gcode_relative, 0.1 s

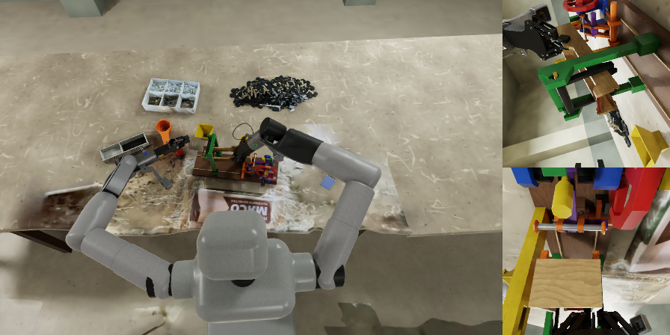R 478 28 139, 10 58 -81, -99 17 0, 6. L 566 222 151, 52 -85 -6, 17 17 -97, 20. Camera -122 -22 1145, 48 -1 -88, -5 -100 -1

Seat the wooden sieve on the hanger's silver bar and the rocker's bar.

T1 G91 G1 X-1.3 Y-3.4 Z0.1 A0.6 B-0.1 C-0.1 S0.0
T2 G91 G1 X0.0 Y0.0 Z0.0 A0.0 B0.0 C0.0 S20.7
